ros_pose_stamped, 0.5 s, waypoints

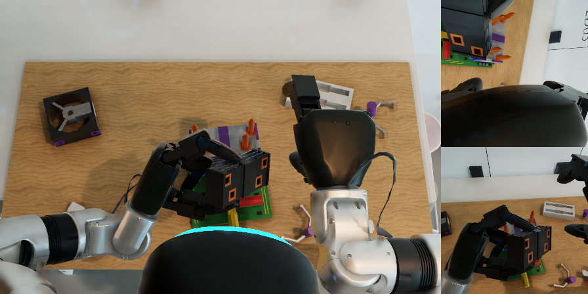R 302 -58 224, 51 46 -73, 72 24 65, 71, tips -33 40 137, -35 122 128, -56 40 57. L 226 11 211, -3 -100 6, 77 2 63, 43, tips 5 57 133, 6 109 136, 43 42 57. Camera 0 0 859, 38 4 -92, 9 -100 -1
right_pose: {position: {x: 0.3018, y: -0.0581, z: 0.2235}, orientation: {x: 0.504, y: 0.780, z: 0.358, w: 0.095}}
right_gripper: {position: 0.0708}
right_thumb: {thumb_x: -0.0325, thumb_y: 0.0397, thumb_z: 0.1366}
right_index: {index_x: -0.0355, index_y: 0.1220, index_z: 0.1281}
right_middle: {middle_x: -0.0563, middle_y: 0.0404, middle_z: 0.0569}
left_pose: {position: {x: 0.2262, y: 0.0107, z: 0.2108}, orientation: {x: 0.622, y: 0.284, z: -0.320, w: 0.656}}
left_gripper: {position: 0.0431}
left_thumb: {thumb_x: 0.0045, thumb_y: 0.0575, thumb_z: 0.1329}
left_index: {index_x: 0.0064, index_y: 0.1093, index_z: 0.1361}
left_middle: {middle_x: 0.0435, middle_y: 0.0421, middle_z: 0.0571}

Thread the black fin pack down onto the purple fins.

right_pose: {position: {x: 0.2662, y: -0.0569, z: 0.2118}, orientation: {x: 0.501, y: 0.740, z: 0.442, w: -0.076}}
right_gripper: {position: 0.0773}
right_thumb: {thumb_x: -0.0325, thumb_y: 0.0403, thumb_z: 0.1366}
right_index: {index_x: -0.0355, index_y: 0.1221, index_z: 0.1281}
left_pose: {position: {x: 0.2263, y: 0.0106, z: 0.2108}, orientation: {x: 0.622, y: 0.285, z: -0.320, w: 0.656}}
left_gripper: {position: 0.0000}
left_index: {index_x: 0.0064, index_y: 0.1095, index_z: 0.1361}
